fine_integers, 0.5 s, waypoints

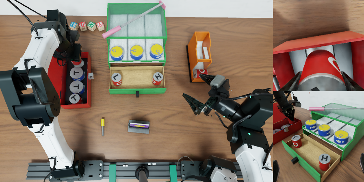R 277 -168 236, 66 73 -21, 74 -67 1, 93. L 463 300 79, 17 -1 -99, -8 -100 0, 44. Camera 72 39 785, 32 -2 -95, 0 -100 3
27673,-16754,23555,-19250,-8645,-15695,9348,46334,29970,7859,31253,-1239,2656,4357

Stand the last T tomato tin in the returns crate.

27679,-16769,23562,-19265,-8637,-15700,9366,47788,30195,9340,31264,-1254,3534,0
